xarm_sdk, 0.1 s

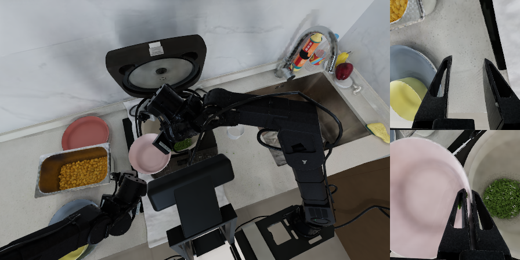R 350 29 263, 31 48 -82, 66 -73 -18, 4. L 253 211 127, 43 17 -89, -39 -85 -36, 30. Camera 133 8 759, 37 -15 -92, -36 -93 1
right.set_servo_cartesian([349.6, 29.4, 263.3, -167.8, -32.8, 35.3])
right.set_gripper_position(32)
left.set_servo_cartesian([252.6, 210.8, 126.6, -157.9, -17.2, -31.8])
left.set_gripper_position(253)

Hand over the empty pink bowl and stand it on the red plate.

right.set_servo_cartesian([349.9, 28.5, 262.8, -168.2, -32.8, 35.3])
right.set_gripper_position(0)
left.set_servo_cartesian([256.1, 178.6, 177.6, -163.7, -18.8, -44.0])
left.set_gripper_position(262)
